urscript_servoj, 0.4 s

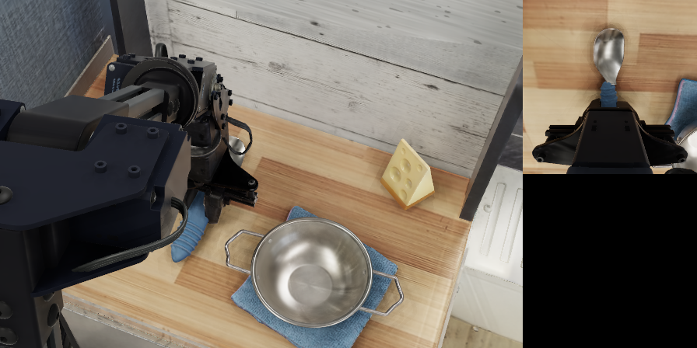R joints 13 18 24 1 49 8, 298 70 17, -3 0 -100, 5 -100 0, 18. Camera -9 -116 593, 51 22 -83, 39 -92 0
servoj([0.2303, 0.3057, 0.4222, 0.0187, 0.8474, 0.1351])
rq_move(171)

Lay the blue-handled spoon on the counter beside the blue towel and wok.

servoj([0.2315, 0.2126, 0.3968, 0.0111, 0.9455, 0.1405])
rq_move(255)
